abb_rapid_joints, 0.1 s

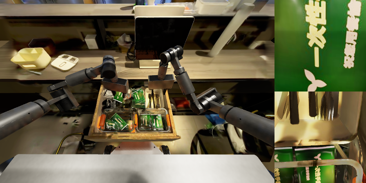R joints 161 -95 -91 -71 6 126 31, 527 -151 24, 1 -9 -100, 0 -100 9, 72. L joints 17 87 -42 -81 -52 107 -67, 513 125 16, 1 0 -100, -23 -97 0, 62. Base. Head 0 57. Camera 174 -1 585, 54 0 -84, 0 -100 0
T_ROB_R: MoveAbsJ [160.6,-94.9,-90.9,-70.8,5.9,125.8,30.9], vmax, fine, tool0;
T_ROB_R: g_MoveTo 72.0;
T_ROB_L: MoveAbsJ [17.5,87.3,-41.8,-81.3,-51.6,106.6,-66.6], vmax, fine, tool0;
T_ROB_L: g_MoveTo 62.3;
Set_base [0.0,0.0,0.0];
Set_head [0.0,57.2];

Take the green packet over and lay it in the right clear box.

T_ROB_L: MoveAbsJ [18.7,87.3,-42.8,-82.3,-51.8,104.7,-66.6], vmax, fine, tool0;
T_ROB_L: g_MoveTo 57.9;
